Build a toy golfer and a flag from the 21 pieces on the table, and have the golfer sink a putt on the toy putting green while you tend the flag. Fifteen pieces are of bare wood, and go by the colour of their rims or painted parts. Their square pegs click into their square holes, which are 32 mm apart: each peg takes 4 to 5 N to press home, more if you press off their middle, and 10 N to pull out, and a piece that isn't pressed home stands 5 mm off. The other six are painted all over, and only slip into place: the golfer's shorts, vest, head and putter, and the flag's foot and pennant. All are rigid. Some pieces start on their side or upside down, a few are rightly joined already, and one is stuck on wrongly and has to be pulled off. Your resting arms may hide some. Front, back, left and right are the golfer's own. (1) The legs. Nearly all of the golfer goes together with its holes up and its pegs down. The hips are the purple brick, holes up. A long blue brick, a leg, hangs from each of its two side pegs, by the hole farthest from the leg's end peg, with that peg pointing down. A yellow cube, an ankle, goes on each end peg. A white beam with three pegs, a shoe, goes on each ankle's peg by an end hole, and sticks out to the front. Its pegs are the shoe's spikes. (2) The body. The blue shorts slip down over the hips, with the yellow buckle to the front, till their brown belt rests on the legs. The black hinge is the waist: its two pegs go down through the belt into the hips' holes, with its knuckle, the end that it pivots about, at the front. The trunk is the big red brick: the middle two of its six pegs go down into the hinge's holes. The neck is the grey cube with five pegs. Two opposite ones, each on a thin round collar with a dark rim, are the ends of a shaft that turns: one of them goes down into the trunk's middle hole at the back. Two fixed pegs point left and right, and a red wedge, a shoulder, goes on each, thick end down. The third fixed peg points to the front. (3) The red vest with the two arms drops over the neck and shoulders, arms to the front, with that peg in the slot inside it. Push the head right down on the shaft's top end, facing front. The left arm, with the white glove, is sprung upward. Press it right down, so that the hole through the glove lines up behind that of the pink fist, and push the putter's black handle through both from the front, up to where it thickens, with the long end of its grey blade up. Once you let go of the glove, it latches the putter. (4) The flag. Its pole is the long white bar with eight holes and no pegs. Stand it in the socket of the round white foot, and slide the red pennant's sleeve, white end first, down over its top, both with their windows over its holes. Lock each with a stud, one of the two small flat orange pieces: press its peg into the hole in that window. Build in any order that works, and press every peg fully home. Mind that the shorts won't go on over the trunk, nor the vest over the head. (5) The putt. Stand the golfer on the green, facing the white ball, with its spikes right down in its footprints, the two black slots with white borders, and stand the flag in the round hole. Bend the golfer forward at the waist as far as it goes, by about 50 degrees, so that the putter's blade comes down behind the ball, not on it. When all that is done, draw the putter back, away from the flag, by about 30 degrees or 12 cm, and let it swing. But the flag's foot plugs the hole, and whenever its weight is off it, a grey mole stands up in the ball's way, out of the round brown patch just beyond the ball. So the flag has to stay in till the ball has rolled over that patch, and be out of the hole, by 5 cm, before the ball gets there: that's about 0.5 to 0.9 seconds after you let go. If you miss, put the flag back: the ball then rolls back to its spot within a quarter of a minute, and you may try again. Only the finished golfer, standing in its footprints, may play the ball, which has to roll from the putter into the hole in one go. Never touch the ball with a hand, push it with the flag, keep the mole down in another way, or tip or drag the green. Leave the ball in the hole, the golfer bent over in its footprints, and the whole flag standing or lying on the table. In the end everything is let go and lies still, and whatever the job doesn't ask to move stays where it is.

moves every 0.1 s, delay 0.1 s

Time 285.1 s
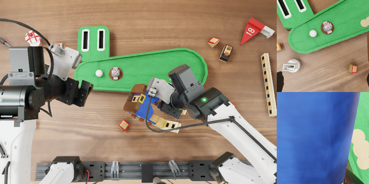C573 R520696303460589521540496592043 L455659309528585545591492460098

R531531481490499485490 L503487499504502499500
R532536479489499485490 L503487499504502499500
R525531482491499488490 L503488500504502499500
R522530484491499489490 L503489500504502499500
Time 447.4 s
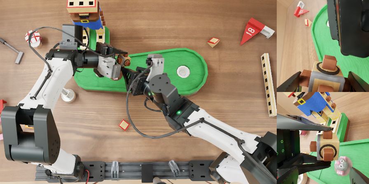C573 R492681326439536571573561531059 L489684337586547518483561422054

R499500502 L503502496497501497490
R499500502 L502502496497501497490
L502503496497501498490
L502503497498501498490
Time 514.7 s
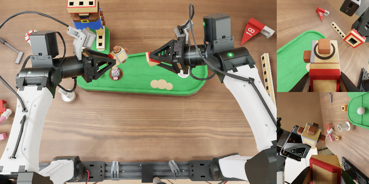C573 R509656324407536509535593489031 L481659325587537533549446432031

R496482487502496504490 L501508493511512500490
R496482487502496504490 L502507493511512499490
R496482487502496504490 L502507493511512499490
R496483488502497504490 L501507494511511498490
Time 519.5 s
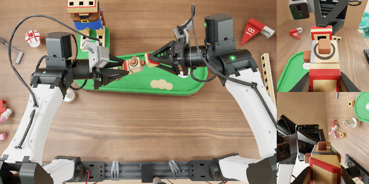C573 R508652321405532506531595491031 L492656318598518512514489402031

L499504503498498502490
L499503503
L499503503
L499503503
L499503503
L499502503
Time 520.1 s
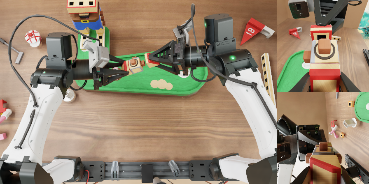C573 R508652321405532507531595492031 L492657318597519512515488402031

L499502503
L499501503
L500500502
L500500502
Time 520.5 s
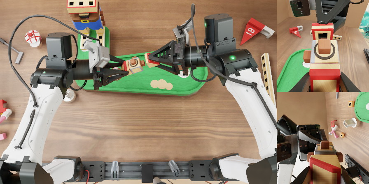C573 R508652321405532507531595492031 L492657318597520513516488402031

L500500502
hold
hold
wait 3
L500498502
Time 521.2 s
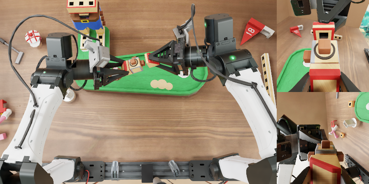C573 R508652321405532507531595492031 L492658319597520513516487402031

L500498502
L500498502
L500497502
L500497502
L500497501
L500497501
L500497501
L500497501
L500497501
L500497501
L500498501
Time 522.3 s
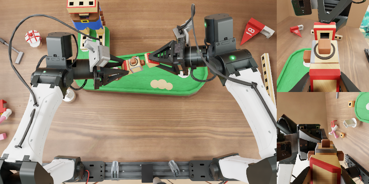C573 R508652321405532507531595492031 L492657319597520513516487402031

hold
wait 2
L503498501
L505497501
L505498501
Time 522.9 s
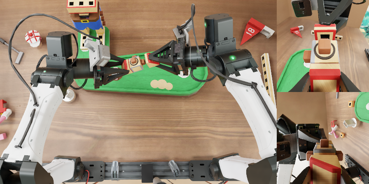C573 R508652321405532507531595492031 L493657319597520513516488402031

L504499501
L504499501
L503500501
hold
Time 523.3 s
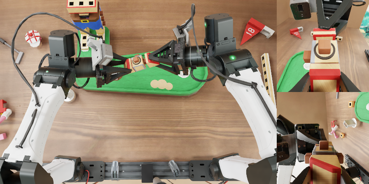C573 R508652321405532507531595492031 L494656320597520513515488402031

hold
hold
hold
L501500500
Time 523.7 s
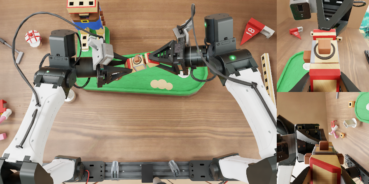C573 R508652321405532507531595492031 L495656320597520513515487402031

R499501499 L503499500
R497501497499498500490 L504498499500500499490
R496502495498497500490 L505496497500502499490
R494504492497496501490 L506496494499503499490
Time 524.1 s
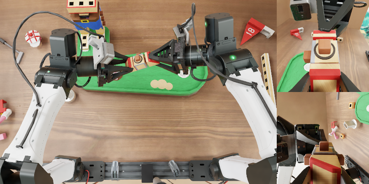C573 R508651322405532507531595493031 L495655320597519513516488402031

R494505491497496501490 L506496493500503499490
R493505490497496501490 L508493493501504498490
R492506488497495501490 L510492491501505497490
R490506487496494501490 L511490490502506497490
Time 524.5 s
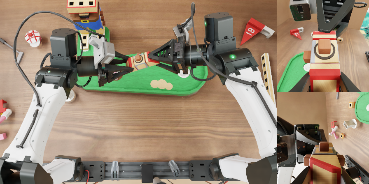C573 R508651322405532507531595492031 L496655320597519513516488402031

R490507486496494501490 L511489489502506497490
R488508485496493501490 L513488487502507496490
R487509483495492501490 L514486486502508496490
R500500500500500500490 L500500500500500500490
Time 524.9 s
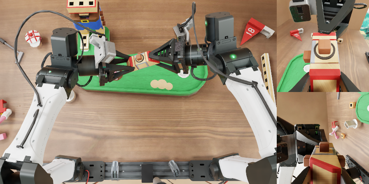C573 R508651322405531507531595493031 L496654321597519513516488402031

R500500500 L500500500
hold
R499501498
R499501498500499500526
R499501498500499500526
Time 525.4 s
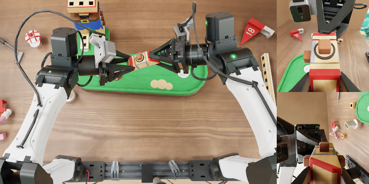C573 R508651322405531507531595493035 L496654321597519513516488402031

R499501499500499500516
hold
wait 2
R513496504501501500500
R526492510502501499500
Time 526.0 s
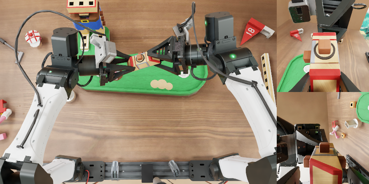C573 R508651321405531505531595491055 L497654321597519513515488402031

R526492515507500500500
R519495520514499500500
R500503524519496499505
R488508529523495498505
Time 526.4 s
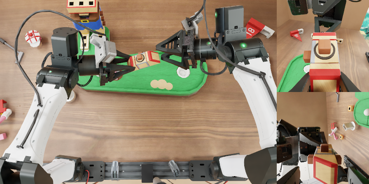C573 R514649327405531508531595499057 L497654321597519513515488402031

R490508523517497499500
R487511522515498498506
R484511528518498498506
R486512524514499497500
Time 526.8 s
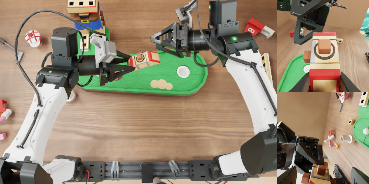C573 R510651335405529509530594519063 L497654321597519513515488402031

R486515526514499497505
R484512531518499497505
R486509527516500497500
R485513528516500497500
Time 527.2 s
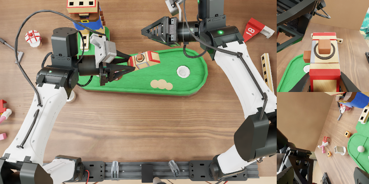C573 R503655345404527510529588537069 L497654321597519513515488402031

R484513532519500497500
R487511528515500498500
R486514529515500497500
R484513533519499497500
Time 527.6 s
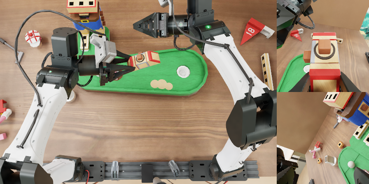C573 R498657352404526512528581551069 L497654321597519513515488402031

R486510528517500498500
R489511523514500497500 L495492506500495501490
R490509522512501497500 L489485511500491502490
R489508524514501498500 L485479516500486503490
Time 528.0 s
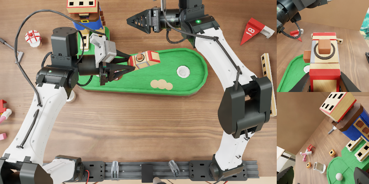C573 R492660361404524513527571565069 L497653321597519514516488402031

R489510524514501498500 L481476518500483504490
R485514530516500498500 L477475524499479505490
R482515536519499498500 L474475529498477506490
R486514529516500497500 L478482525498480505490
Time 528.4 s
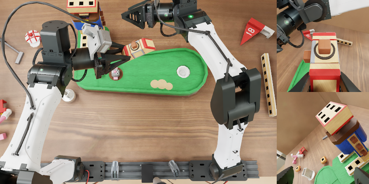C573 R488662368403522514525561575069 L492647327594523526530488405031

R485515529517500497500 L477490528497478505490
R483512533520500498500 L476497533496476505490
R486511528516500498500 L478498529496479504490
R486517529516500497500 L475500533496477505490
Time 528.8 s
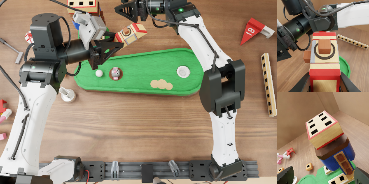C573 R482665377403520514522545586069 L487643334586528542547487412031

R484519532517500497500 L472503538495475505490
R489515524513501497500 L468502543495471506490
R495515513507502497500 L465499544495470507490
R500509507503503498500 L465496543496469507490
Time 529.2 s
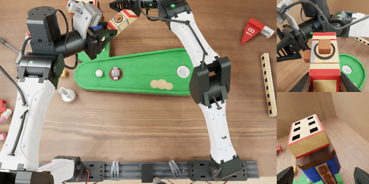C573 R477669385403519514520531593069 L480643346573535559567486427031

R501503506502503499500 L466495541497469507490
R501503506501503499500 L466497540496469507490
R502503506501503499500 L465497541496468507490
R502503506501503499500 L465497540497468507490
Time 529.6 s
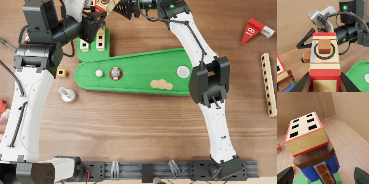C573 R477669385403519515520530593069 L472640356554541573583489445031

R502503505500503499500 L463498539497468507490
R502503505500503499500 L461502539497467507490
R502502505500503499500 L461505537498468506490
R502502505500503499500 L469506526498475505490
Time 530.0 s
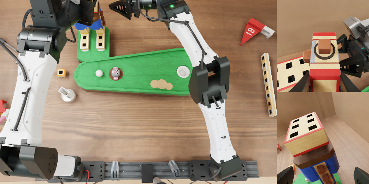C573 R477669385403519515520530593069 L463640370528547584596494472031

R502502505500503499500 L472509520499478504490
R502502505500503499500 L476508517500481504490
R502502505501503499500 L478507516501483503490
R502502505 L481506515501485503490
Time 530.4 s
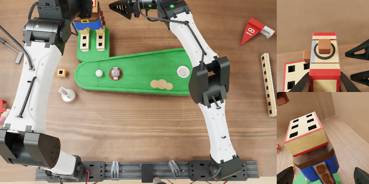C573 R477669385403519515520529593069 L458644375514550586599497486031

R502501504 L484505510502487503490
R501501503 L487504507503489502490
R501501503 L488506505502491502490
R501501503 L489513502500492502490
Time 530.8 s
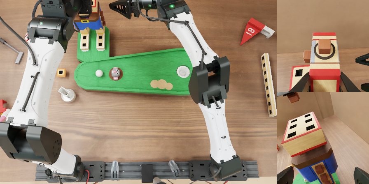C573 R477669385403519516521529593069 L455644378506547588600499494031

R501501502 L489518502499492502490
R501500502 L490521501498492502490
R501501502 L491517500498493501490
R501501502 L492515500498494501490
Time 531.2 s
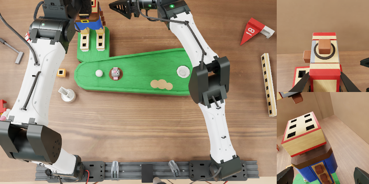C573 R477669385403519516521529593069 L454646379503547588600499497031

R501501502 L493513500498495501490
R501501502 L493513500498495501490
R501501502 L493512500498495501490
R501501502 L493512500498495501490
R501501502 L493513500498495501490
R501501502 L493512500498495501490
R501501502 L493512500498496502490
R501501502 L493512500498496502490
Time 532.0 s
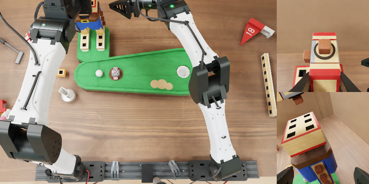C573 R477669385403519517522529593069 L454646379502547588600499498031

L494513500498496502490
L493512500498496501490
L493512500498496501490
L494512500498496502490
L494512500498496502490
L493512500498496502490
L494512500498496502490
L494512500498496502490
L493512500498496501490
L494512500498496501490
L493512500498496502490
L493512500498496502490
L493512500498496502490
L494512500498496501490
L493512500498495501490
L493512500498496502490
L492515500498495502490
L490518500497494503490
L489520500497493503490
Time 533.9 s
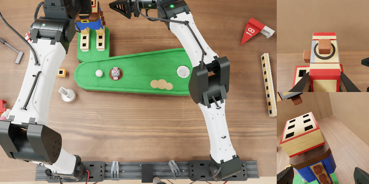C573 R477669386403519517522528593069 L454647379502547588600499499031

L492514500498495502490
L495509500499497501490
L496508500499497501490
L496508500499497501490
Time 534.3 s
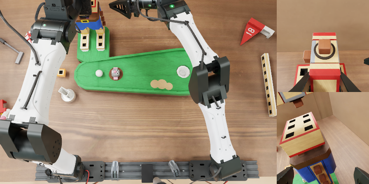C573 R477669386403519517522528593069 L453647379500547588600500500031

L496508500499497501490
L496508500499497501490
L496508500499497501490
L496508500499497501490
L496508500499497501490
L496508500499497501490
L496507499
L498505499
L499502500
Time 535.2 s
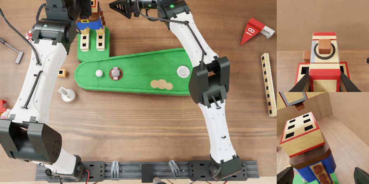C573 R477669386403519517522528593069 L453649379498548588600501502031

hold
hold
hold
L498504500
L498507501498499500490
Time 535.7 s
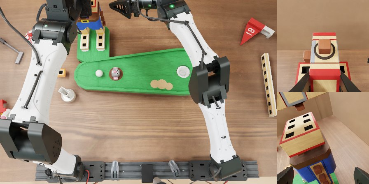C573 R477669386403519517522529593069 L452649379498548588600501502031

L497509500
L497509501
L497510500497499500490
L496511501497499500490
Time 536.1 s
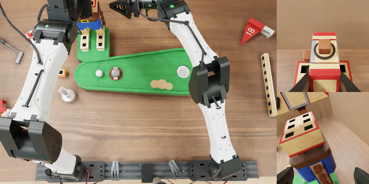C573 R477670386403520517522529593069 L452651379498549587600501502031

L496509501
L497506500
L497504499
L497504499
